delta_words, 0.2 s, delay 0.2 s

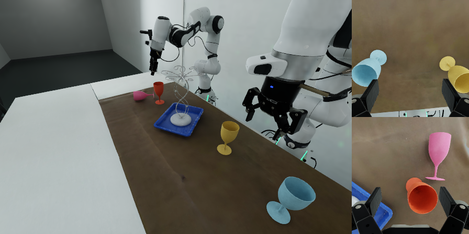R -177 344 1030, -32 95 0, -25 -9 96, 87. L 249 280 327, 0 100 3, -45 -3 89, 88. Camera 616, 0 58 81, 100 1 0

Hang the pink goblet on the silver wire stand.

R left 51 down 36 away 19 tipaway 3 cw 1 tipright 5 open 1
